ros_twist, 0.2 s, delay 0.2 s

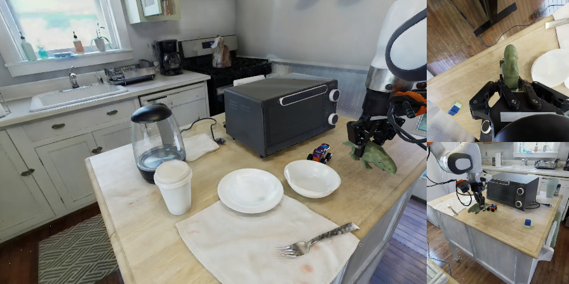R 449 -137 87, 2 0 -100, 48 88 1, 40. Camera 297 468 413, 71 -52 -47, -62 -78 -8

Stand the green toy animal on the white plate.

twist: {linear: {x: 0.001, y: 0.001, z: 0.002}, angular: {x: 0.00, y: 0.00, z: 0.00}}
gripper: {position: 0.001}
